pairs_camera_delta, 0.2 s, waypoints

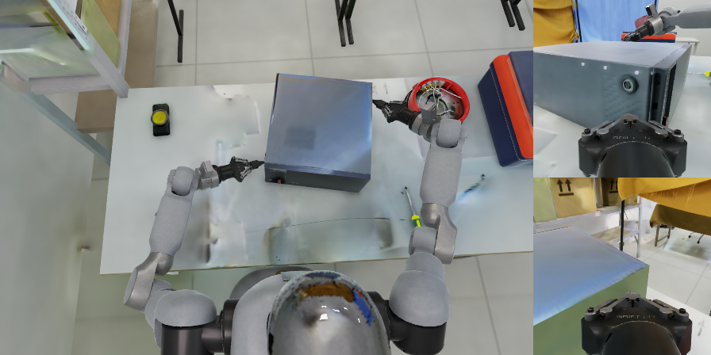R 387 -279 1244, -60 -51 62, 74 -63 21, 0. L -11 -55 1231, 89 -25 39, 38 88 -29, 0. Camera 1228, -1 -31 -95

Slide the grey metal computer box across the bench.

R: position x=+4 y=+6 z=+16 rotation rx=+1.0 ry=-0.2 rz=+0.0 | L: position x=-2 y=+0 z=-1 rotation rx=+0.0 ry=+0.8 rz=+0.2
